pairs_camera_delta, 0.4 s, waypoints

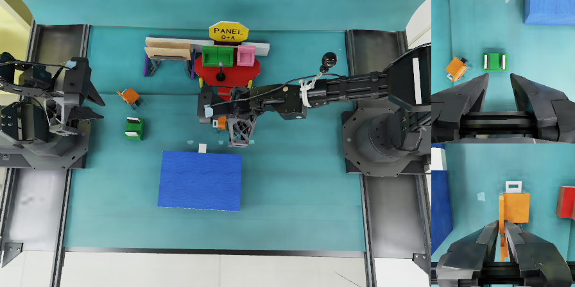R 40 -52 821, -25 19 95, 5 -98 21, 4. L -266 -78 678, 49 22 84, -3 97 -23, 25. Camera 869, 0 -22 -97

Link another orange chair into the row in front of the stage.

R: position x=+2 y=+0 z=+1 rotation rx=-0.1 ry=+0.6 rz=-0.1 grip=+21 | L: position x=+0 y=-1 z=-1 rotation rx=+0.1 ry=+0.1 rz=+0.0 grip=+1
